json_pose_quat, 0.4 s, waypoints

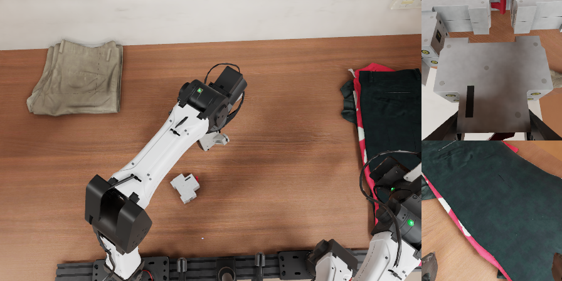R 191 -435 201, 54 -54 -65, -70 -72 1, 89. L 379 89 211, 48 40 -78, -65 76 -1, 43. Camera 28 24 904, 36 0 -93, -4 -100 -1
{"right": {"position": [0.191, -0.435, 0.201], "rotation": [0.163, 0.841, -0.341, 0.388], "gripper": 0.089}, "left": {"position": [0.379, 0.089, 0.211], "rotation": [0.309, -0.327, 0.886, 0.110], "gripper": 0.043}}

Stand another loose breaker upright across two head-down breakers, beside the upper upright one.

{"right": {"gripper": 0.088}, "left": {"position": [0.379, 0.102, 0.213], "rotation": [0.334, -0.328, 0.873, 0.133], "gripper": 0.032}}
